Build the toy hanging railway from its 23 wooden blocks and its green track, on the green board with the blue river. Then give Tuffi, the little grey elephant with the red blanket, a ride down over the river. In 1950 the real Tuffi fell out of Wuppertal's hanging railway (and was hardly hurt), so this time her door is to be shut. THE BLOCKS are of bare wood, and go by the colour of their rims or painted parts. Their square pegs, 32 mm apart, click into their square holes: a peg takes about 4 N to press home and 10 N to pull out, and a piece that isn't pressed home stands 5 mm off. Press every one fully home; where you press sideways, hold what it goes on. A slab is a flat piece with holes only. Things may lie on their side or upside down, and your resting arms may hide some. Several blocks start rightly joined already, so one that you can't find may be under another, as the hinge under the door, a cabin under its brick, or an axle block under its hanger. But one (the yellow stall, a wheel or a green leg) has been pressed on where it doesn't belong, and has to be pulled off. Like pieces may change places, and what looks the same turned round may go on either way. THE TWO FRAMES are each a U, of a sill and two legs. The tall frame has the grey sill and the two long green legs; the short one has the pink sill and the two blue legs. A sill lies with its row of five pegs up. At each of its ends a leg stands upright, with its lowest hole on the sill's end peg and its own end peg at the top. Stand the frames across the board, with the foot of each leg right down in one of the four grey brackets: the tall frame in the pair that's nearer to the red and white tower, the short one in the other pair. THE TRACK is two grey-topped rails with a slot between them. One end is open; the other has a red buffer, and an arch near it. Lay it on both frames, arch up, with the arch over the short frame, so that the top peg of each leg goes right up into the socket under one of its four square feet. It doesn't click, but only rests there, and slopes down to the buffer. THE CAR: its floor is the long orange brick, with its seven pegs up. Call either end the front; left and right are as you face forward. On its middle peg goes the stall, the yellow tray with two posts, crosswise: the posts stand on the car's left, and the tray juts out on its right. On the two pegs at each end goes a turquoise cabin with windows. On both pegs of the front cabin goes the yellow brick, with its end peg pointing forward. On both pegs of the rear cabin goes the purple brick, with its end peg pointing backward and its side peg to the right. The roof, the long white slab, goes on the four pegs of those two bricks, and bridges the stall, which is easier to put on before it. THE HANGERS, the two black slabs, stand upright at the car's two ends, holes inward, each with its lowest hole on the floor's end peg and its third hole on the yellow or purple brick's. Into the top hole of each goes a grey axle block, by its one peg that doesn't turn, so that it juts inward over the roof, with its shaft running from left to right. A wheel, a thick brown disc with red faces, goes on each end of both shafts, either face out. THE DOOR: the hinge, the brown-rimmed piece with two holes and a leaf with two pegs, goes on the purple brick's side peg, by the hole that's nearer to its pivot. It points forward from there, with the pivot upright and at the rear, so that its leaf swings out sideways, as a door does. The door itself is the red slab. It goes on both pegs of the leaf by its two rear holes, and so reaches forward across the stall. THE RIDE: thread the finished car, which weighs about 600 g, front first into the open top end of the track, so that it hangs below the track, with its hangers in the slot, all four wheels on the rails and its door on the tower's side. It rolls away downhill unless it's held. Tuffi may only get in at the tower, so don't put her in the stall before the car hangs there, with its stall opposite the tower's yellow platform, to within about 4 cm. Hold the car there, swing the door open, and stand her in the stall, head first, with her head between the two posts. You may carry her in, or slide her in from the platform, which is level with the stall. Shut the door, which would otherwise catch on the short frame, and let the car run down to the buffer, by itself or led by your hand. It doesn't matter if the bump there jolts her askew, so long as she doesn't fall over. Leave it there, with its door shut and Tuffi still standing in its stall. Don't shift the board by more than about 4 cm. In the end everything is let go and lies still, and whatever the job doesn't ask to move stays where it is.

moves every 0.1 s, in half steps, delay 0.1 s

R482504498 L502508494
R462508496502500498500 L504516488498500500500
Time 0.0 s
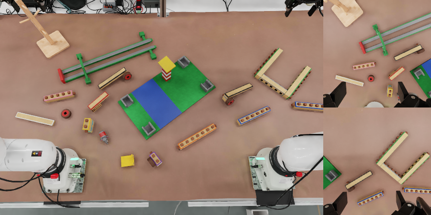C569 R634653405502600491600498501087e634592292 L377636394496600494600504506087e372590282

R434514493 L504524484496500500500
R412518493504500496500 L506526480
R420516491506502496500 L506520482498502500500
R420516487506502496500 L508520480498502500500
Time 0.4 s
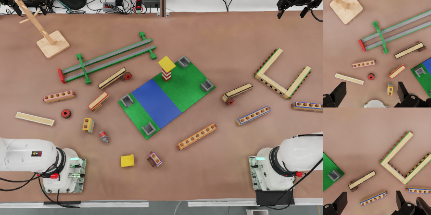C569 R626656405503600491600497502087e632592292 L377639392496600491600504506087e373590282

R422514483508502496500 L510520474
R418514481508502496500 L510524472498502498500
R436508481508502496500 L510518474
R434510477506502494500 L510520472500500498484
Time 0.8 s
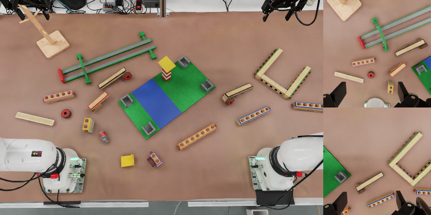C569 R613659404504600492600496502087e630592292 L378643391496599489600505505087e373590281

R432512477506502494500 L512520470500502498484
R424516475508502494500 L514524466500502498484
R440512479508502494500 L512518470
R438514477508502494500 L514524468500500498500
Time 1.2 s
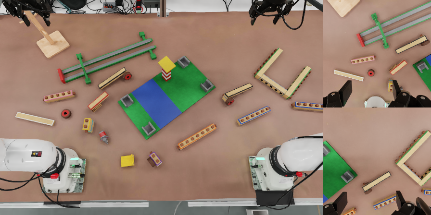C569 R601662402504600493600496502087e629592291 L378647388495599486600505504071e373590280

R438514475508502494500 L514528464500500496500
R428516473508502494500 L516534462498500496500
R444512477506502494500 L514526466
R442512475506500494500 L516528466500500496482
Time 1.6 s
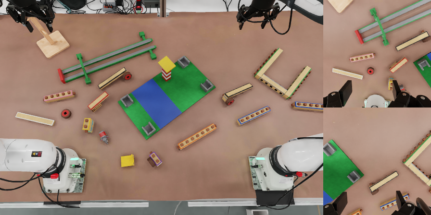C569 R590665400505600494600495502087e627592290 L379652385495599484600505504071e373590277

R438514477508500494500 L516528464500500496482
R428518477508502494500 L518532460498500496483
R444516481508502494500 L516524466
R440518479506502494500 L518526464
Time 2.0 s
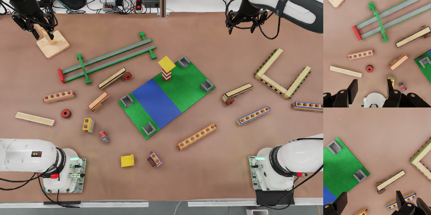C569 R579668396506600496600494502087e626592289 L380657381495598481600505503053e373589275

R436520481506502494500 L518528464500500496500
R426524481506502494500 L518532460500500496500
R440522487506500496500 L516526466
R434526487506500496500 L516526466500500496500
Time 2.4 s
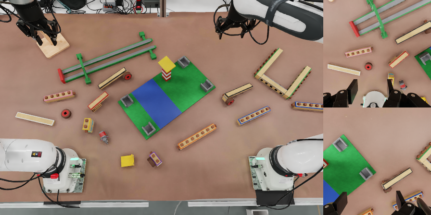C569 R569671392507600497600493502087e624592289 L381662377496598479600505502053e373589273

R432528485506500496500 L516528464500500496500
R424530481506502496500 L518532460498500496500
R438524485506502496500 L516524466
R436524483506500496500 L516526466
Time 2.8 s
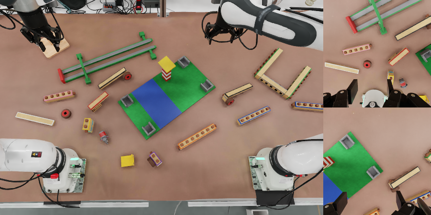C569 R559674388507600498600493502087e622592290 L382667373496597476600505501053e373589272

R434526481506500496500 L518528466500500496500
R424528475508500496500 L518532462
R438524481506502496500 L516524466
R436526477506502496500 L516526466500500498500
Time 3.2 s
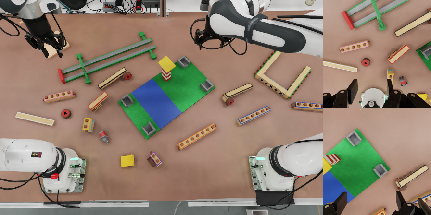C569 R549678384508600499600492503087e620593291 L383672370496596474600504500053e373589270

R434526475506502498500 L516526464
R426530471508500498500 L518530462500498496500
R440524479506500498500 L518524468
R438526473506500498500 L516526466500498496500
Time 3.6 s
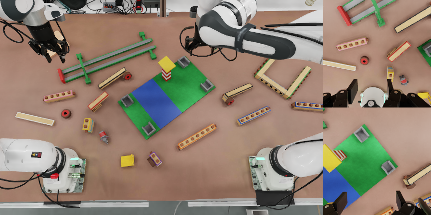C569 R539682378508600500600492503087e617594292 L384677366496596471600504499053e373589269

R434526471506500498500 L516526464
R426530467508500498500 L518530462500498498500
R440524473508500498500 L518522468
R436526469506500498500 L518524466500498496500
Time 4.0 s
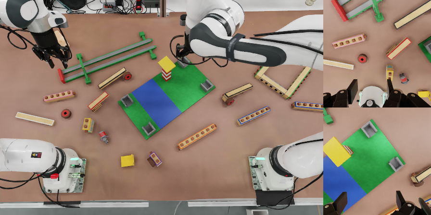C569 R530685373509600501600491503087e615595293 L385682363496595469600504499053e373589268

R436526467506500500500 L518526466
R428528461508500500500 L518532462500498496500
R440522471506502500500 L516524468
R438524467506500500500 L516524466500498498500
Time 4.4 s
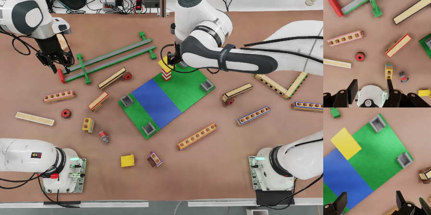C569 R521689366509600503600491504087e612596294 L386686359496594467600503498053e373589267

R436526463506500500500 L516526466
R428528459508500500500 L518530464500498498500
R440524467506500500500 L516522468
R438524463506500500500 L518524468500498498500
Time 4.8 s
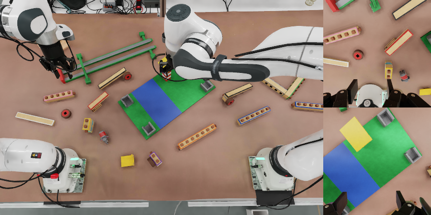C569 R513693359509600504600491504087e609597295 L387691355496593464600503497053e373589267

R436524461506500502500 L518526466
R428526455508500502500 L518530464500496496500
R438522463506500502500 L516524470
R438524459506500502500 L516524468
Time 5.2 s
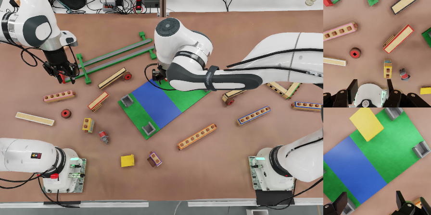C569 R506697352508600506600492505087e606598295 L389696351496592462600503496053e373589267

R436524457506500502500 L516526468502496498500
R430526451508500502500 L518530464500498498500
R440520461506500502500 L516522468
R438522455506500502500 L516524468
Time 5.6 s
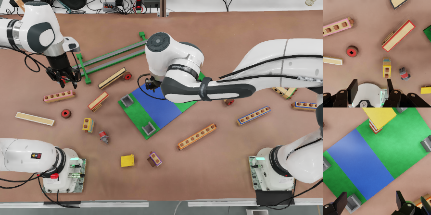C569 R498701344508599507600492505087e603600296 L390701348496592460600502496053e373589267

R436524451506500502500 L518526468500496498500
R431528445506500504500 L518532466
R440522455506500504500 L516524472
R440524451506500504500 L516526470500496498500
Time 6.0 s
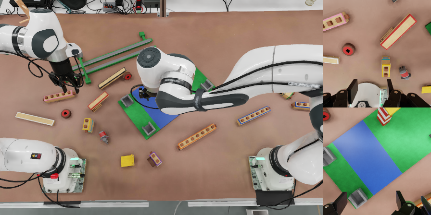C569 R492705335507599509600493506087e599601296 L391706344497591458600502496053e374589267

R441524449506500504500 L518528470
R437526441506500504500 L518534468500498498500
R444520453506500504500 L518528474
R445524449506500504500 L518530472500498498500
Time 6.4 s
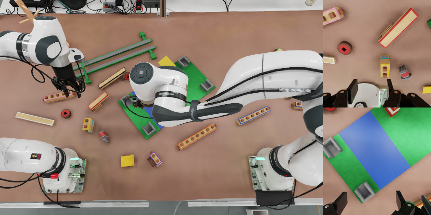C569 R485709326506599511600494507087e596603295 L392711340497590457600501495053e374589267

R443524445506500504500 L518532472498496498500
R439528437506498504500 L518536470
R447522449506498504500 L516530476498496498500
R445524445506500504500 L518534476498498500500
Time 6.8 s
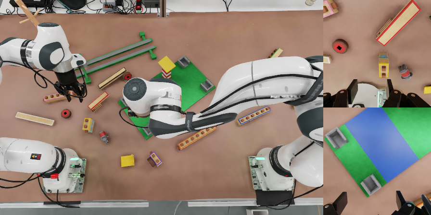C569 R480713317505599513600494508087e592605294 L393715336497590456600501495053e374589267

R443526443506500504500 L520536474496498500500
R439530435506500506500 L522542472
R447524447506500504500 L520536478
R447528443506500504500 L518536478498496498500
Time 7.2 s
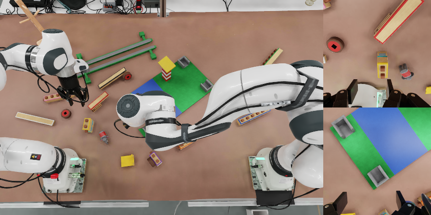C569 R474717307504599514600495508087e587608293 L394720333496589454600501494053e374589268

R447528443506500504500 L516534478498496498500
R443532435508498506500 L518538474496496498500
R451526449506500506500 L516530480
R451528445508500506500 L518532478
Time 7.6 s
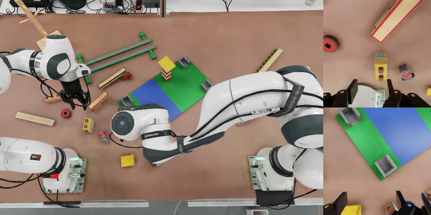C569 R469722297502599516599496509087e582611291 L394724330497588452600500494053e375589270

R451530443508500504500 L518534478
R447532435508498506500 L518536476498498500500
R453526448506500504500 L516530480
R455530444508500504500 L514528482
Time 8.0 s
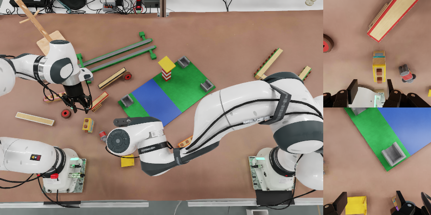C569 R465726288501598518599497511087e578615289 L395729327497587451600500493053e375589272

R455532442508500506500 L514526484
R455536434510500506500 L514528482
R461530446508500504500 L514522484
R459534442508498504500 L512524484500496500500
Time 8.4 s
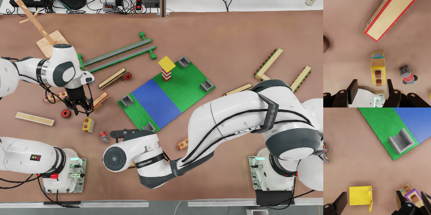C569 R461731278500598520599498511087e573619285 L396732325496587450600500493053e376589274

R457534446508498504500 L512524484
R459534450508500506500 L512524484
R464526462508500504500 L512520486
R468528472506502504500 L512518486
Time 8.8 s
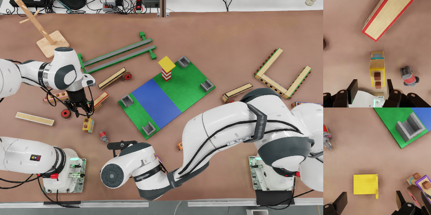C569 R458736269499597522599498513087e569623282 L396735323496587450600500493053e376590275

R470526482506502504500 L512516488
R470524488506502504500 L512516490
R472524488506502504500 L512514490
R474516492506500504500 L512512492
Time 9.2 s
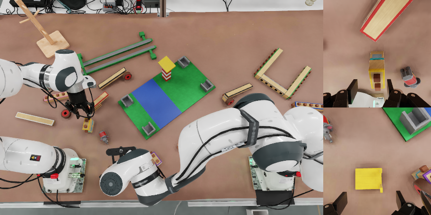C569 R457740265498597523599498513087e566626279 L396737322496587450600500493053e376590276

R476514496506500504500 L512512492
R478514502504502504500 L512512492
R480514506504502504500 L510514490
R480516508504502504500 L510514488
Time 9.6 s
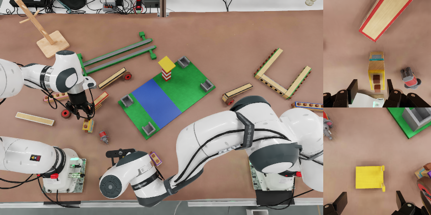C569 R456743264499597524599498513087e565628279 L396738321496587450600500493053e376590277

R480518506504502504500 L510514488
R480512504504500506500 L510512490
R480508500504500506500 L512508494
R480502500504500506500 L512506494
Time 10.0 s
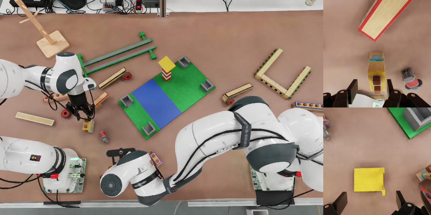C569 R456745265499597524599498513087e564630279 L396739320496587450600500493053e376590278

R482500500 L512504496
R482498500 L512504496
R482498500 L508504496
R486500498 L506504496
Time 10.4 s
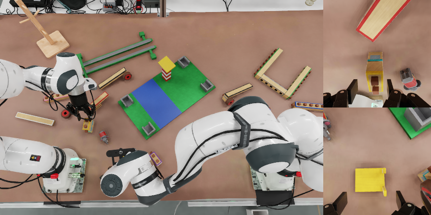C569 R455745265498597525599499513087e564630279 L397739320497587450600500494053e377590278

R490500498
R494502500
R496502502
hold
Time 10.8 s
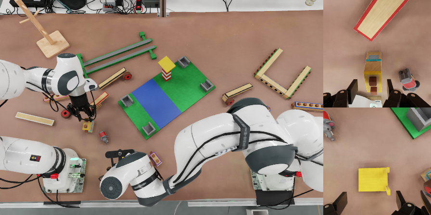C569 R454745265496597526599500513087e564630278 L398740320497587450600500495053e377590278

hold
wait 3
R502504500 L500504498
R502508500 L500510496
R504512500 L500516494
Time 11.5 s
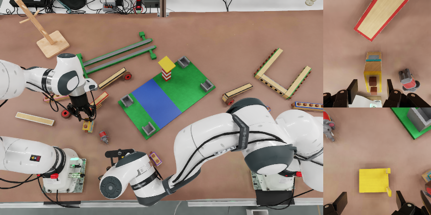C569 R453746265496596526599500513087e563631278 L398740320497587451600500495053e377590278

R504516500 L500518492498500500500
R504522502 L500522488
R502526504 L502524486
R502528506 L502524486
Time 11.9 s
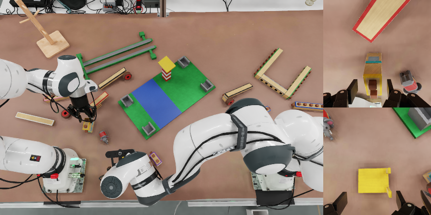C569 R453748265496597526599500513087e563632278 L397742319497587450600500495053e377590280

R502528508 L502524484
R500526506 L500522484
R500524506 L500522486
R500520506 L500520486
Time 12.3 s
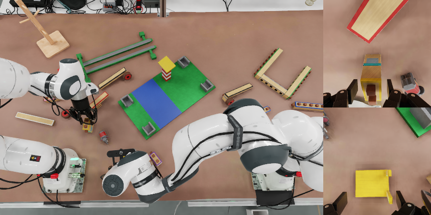C569 R454752266497597526599500513087e562634279 L397746317497587450600500495053e378591282

R498518504 L500518488
R498514504 L500514490
R498512502 L500512492
R498510502 L500510492
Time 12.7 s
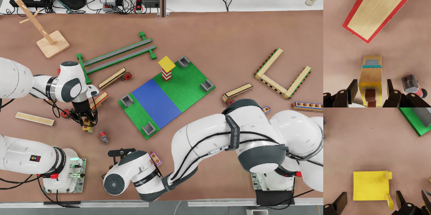C569 R454755267497597526599500513087e561635279 L397748315497586450600500495053e378591284

R498508502 L500508494
R498504502500502500490 L500506494500502500490
R498502502500502500490 L502502496500502500490
R498500500500502500491 L502502496500502500490
